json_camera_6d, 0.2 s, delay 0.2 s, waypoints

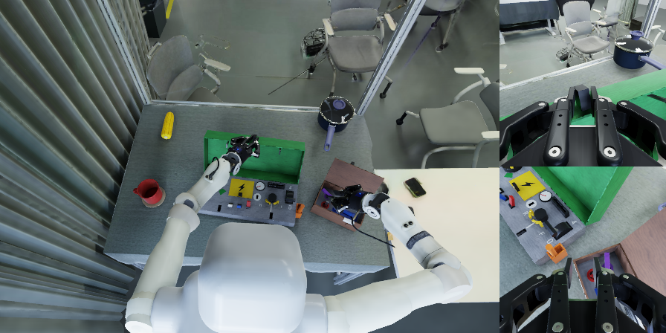R 318 110 1132, -44 -6 90, 74 -60 32, 30. L 18 -116 1256, 47 -53 71, 86 45 -23, 22. Camera 1273, 1 -47 -88
{"right": {"position": [0.318, 0.110, 1.132], "rotation": [-0.514, -0.800, -0.309, 0.736, -0.596, 0.320], "gripper": 0.030}, "left": {"position": [0.018, -0.116, 1.256], "rotation": [0.197, -0.719, -0.667, 0.860, 0.453, -0.234], "gripper": 0.022}}

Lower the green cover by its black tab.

{"right": {"position": [0.318, 0.110, 1.132], "rotation": [-0.515, -0.800, -0.308, 0.736, -0.597, 0.319], "gripper": 0.030}, "left": {"position": [0.017, -0.101, 1.236], "rotation": [0.178, -0.633, -0.753, 0.856, 0.477, -0.199], "gripper": 0.000}}
